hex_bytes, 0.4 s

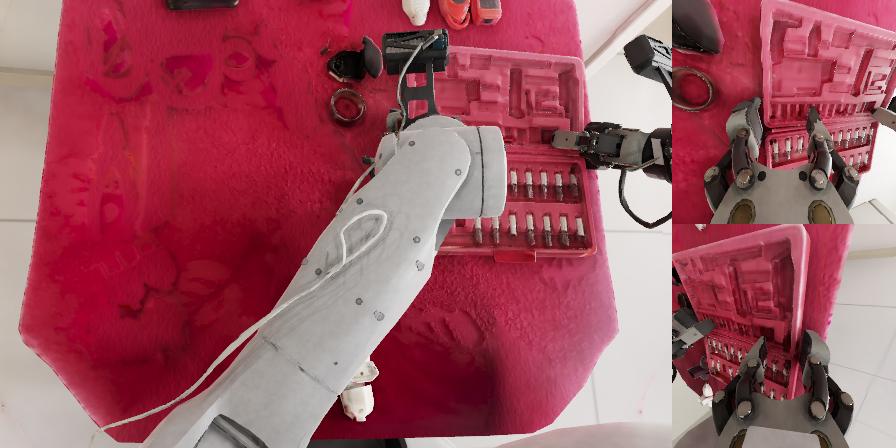R 419 683 306, -42 80 42, 90 42 11, 47. L 233 683 305, 24 82 52, 95 -30 2, 59. Camera 707, 16 95 26, 99 -17 0

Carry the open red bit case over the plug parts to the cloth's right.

8088A57AF7E87FC802A2E80A74C7D87F58088048C1
